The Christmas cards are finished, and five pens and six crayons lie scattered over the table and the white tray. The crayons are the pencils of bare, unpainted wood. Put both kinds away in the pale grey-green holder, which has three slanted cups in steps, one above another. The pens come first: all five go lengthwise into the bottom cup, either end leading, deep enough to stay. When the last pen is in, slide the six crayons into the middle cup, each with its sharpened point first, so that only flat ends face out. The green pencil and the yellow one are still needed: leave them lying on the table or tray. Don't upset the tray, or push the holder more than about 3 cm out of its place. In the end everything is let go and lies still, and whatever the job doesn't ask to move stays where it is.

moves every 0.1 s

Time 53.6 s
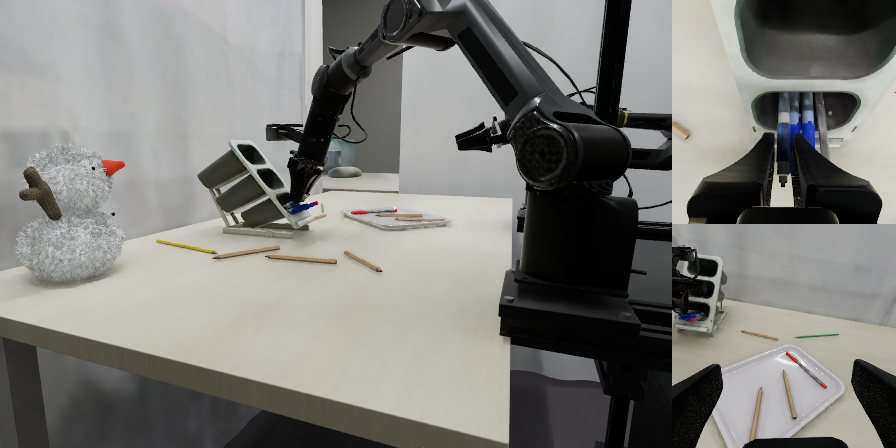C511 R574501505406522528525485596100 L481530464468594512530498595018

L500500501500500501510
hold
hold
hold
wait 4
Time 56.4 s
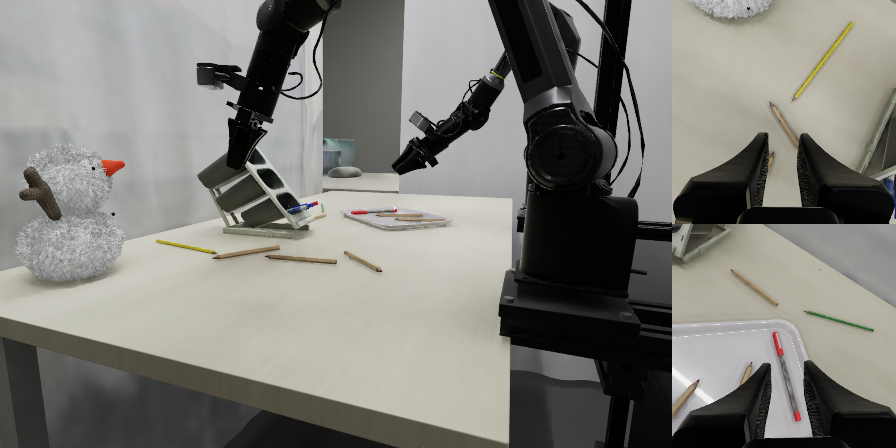C511 R541519530419559504483470594024 L460510421462593503494495600024

R489523521495487497500 L497493493
R491523520496487497500 L501496498
R494517514497490498500 L502496501
R497515509497492498500 L501496501
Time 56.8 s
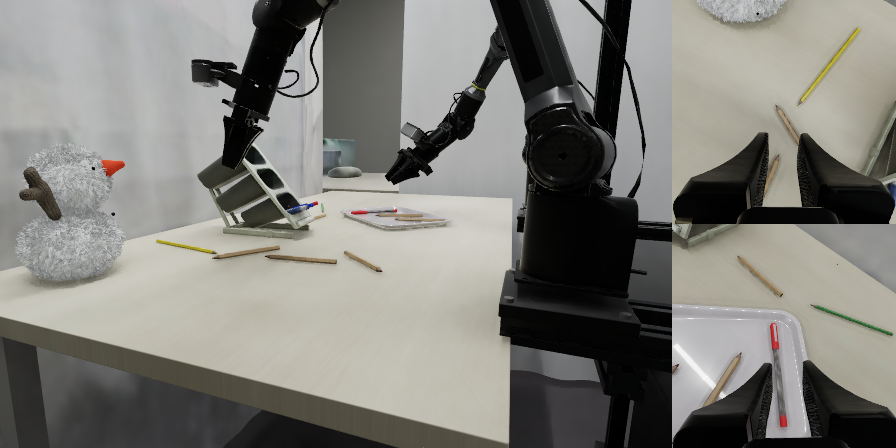C511 R539526536421561492470474592023 L459510419462593502493495600024

R498514507497494499500 L501496502
R498514506498495499500 L501495502
R498513505498496499500 L501495502
R499511505499496499500 L501496502
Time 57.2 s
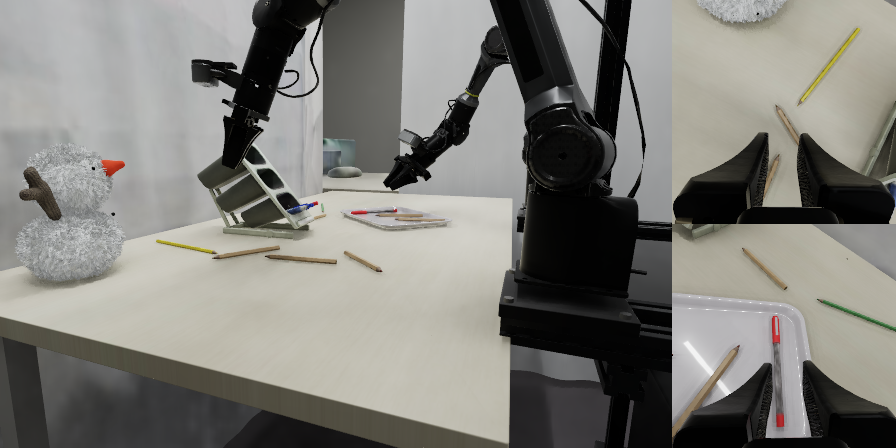C511 R538530538422561486465476591023 L459510419462593502493495600024

R499509505499497499500 L501496502
R499509505499497499500 L501495502
R499509504499497500500 L501495502
R500508503499497500500 L501496502
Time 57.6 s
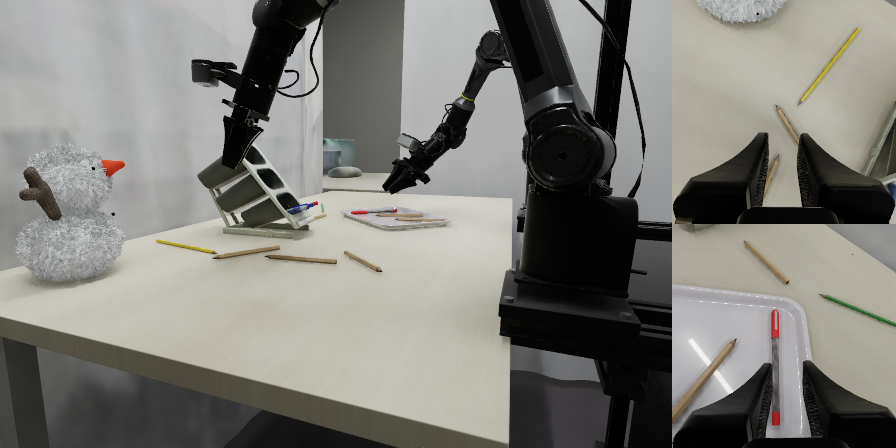C511 R538533539423562484463477590023 L459510419462593502493495600024

R500505502 L501496502
R500502501 L501495502
L501495502
L501496502
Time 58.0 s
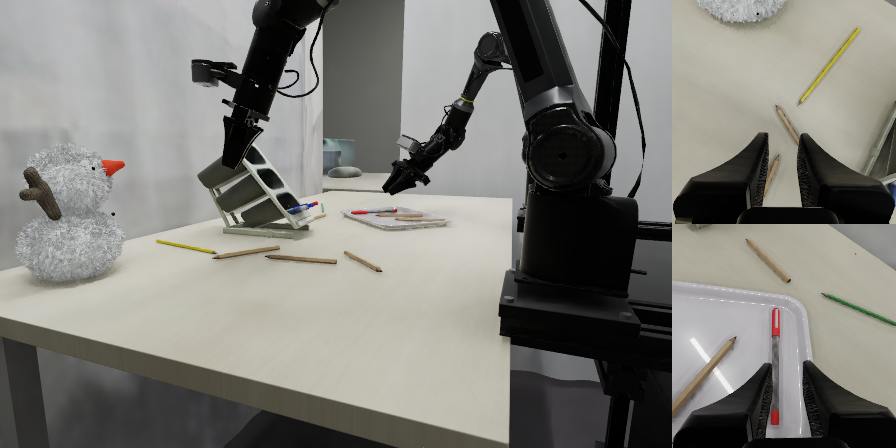C511 R538533540423562482461477589023 L459510419462593502493495600024

L501496502
L501495502
L501495501
L501496502
L501496502
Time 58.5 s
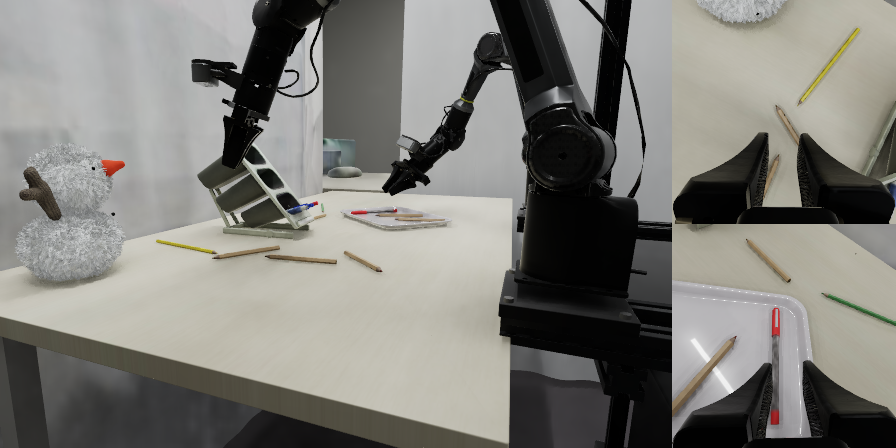C511 R538533540423562482461478589023 L459510419462593502493495600024

L501496502
L501496501
L501496502
L501496502
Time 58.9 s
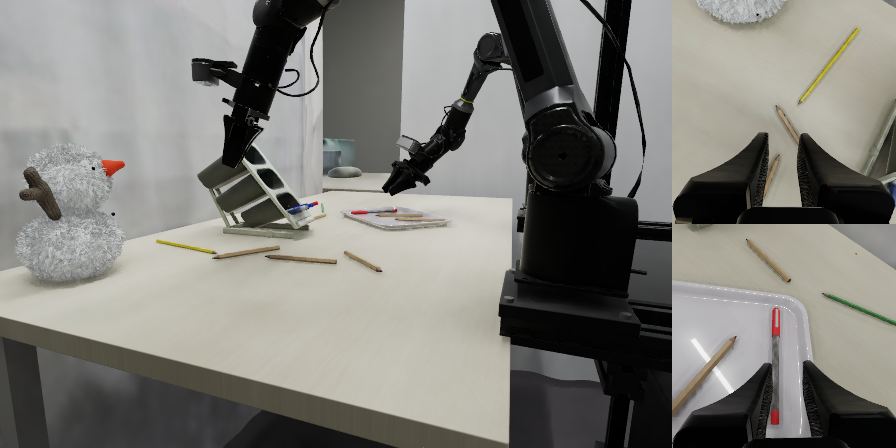C511 R538533540423562482461478589023 L459510419462593502494495600024

L501497501
L501497501
L501497502
L500497502
L500497502
L500497502
L500497502
L500497501
L500497501
L500497501
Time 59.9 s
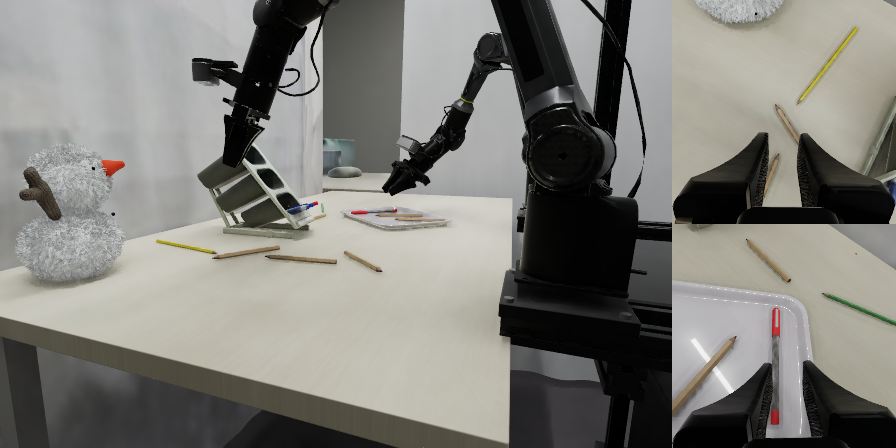C511 R538533540423562482461478589023 L459509419462593503494495600024

L500498501
L500498501
L500498501
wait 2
R496510498
R492520496
R490527495
R489529495502501500500
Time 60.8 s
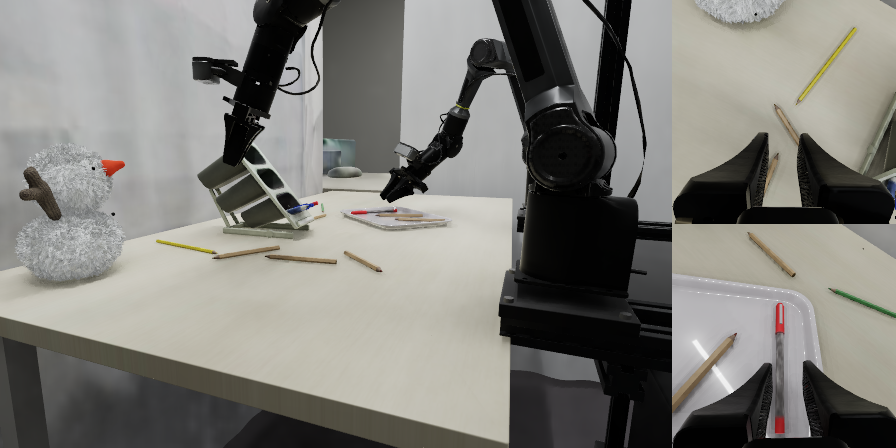C511 R536539539423561481461478589023 L459509419462593503494494600024

R493525498
R497522499
R500517499
R501514498
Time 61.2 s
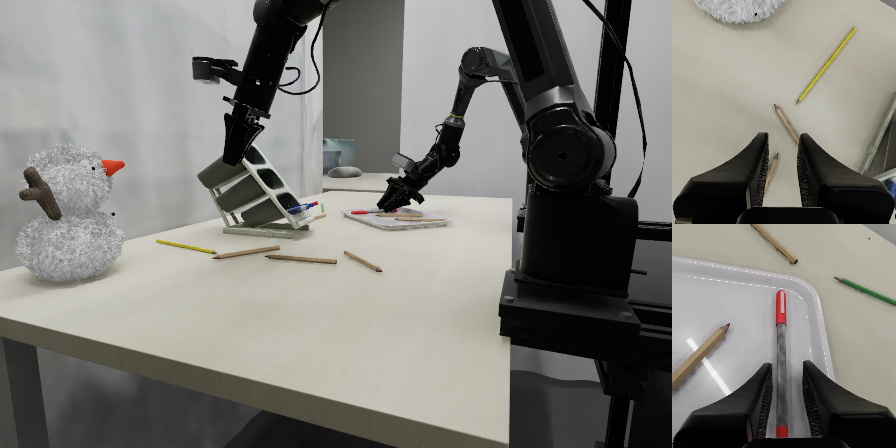C511 R534545539423561483461476589023 L459509419462593503494494600024

R501509497500501498494
R501506497500500498494
R502504497500500498489
R502504498500500498490
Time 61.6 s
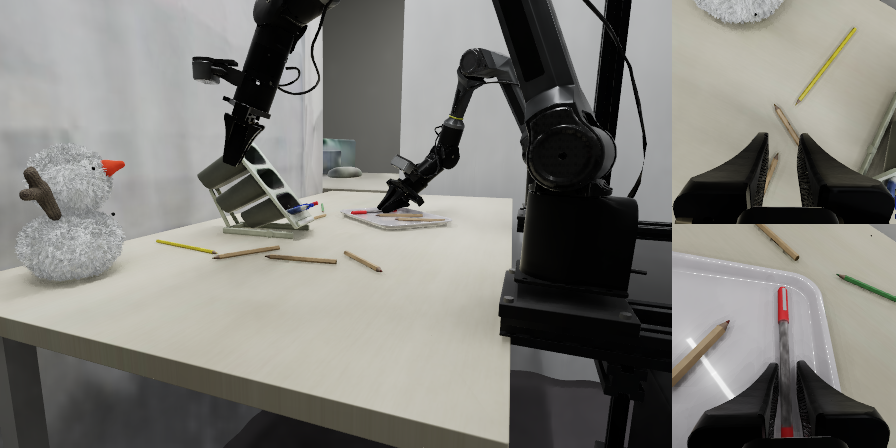C511 R534546539423561483461476589012 L459509419462593503494494600024

R502504498500500498492
R502504498500500498494
R502504498500500498495
R502504498500500498495
R500493496500501498504
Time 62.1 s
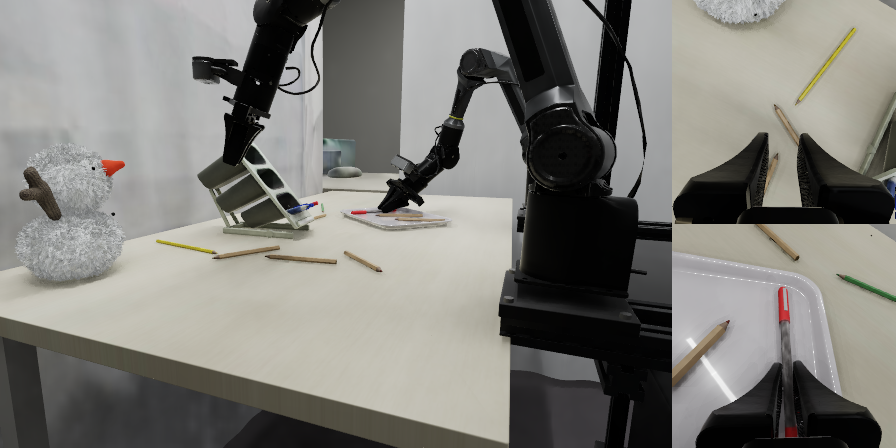C511 R534546539423561483461476589009 L459509419462593503494494600024

R499482495
R490472480499507496500
R480464467499511495500
R477467460498514496500
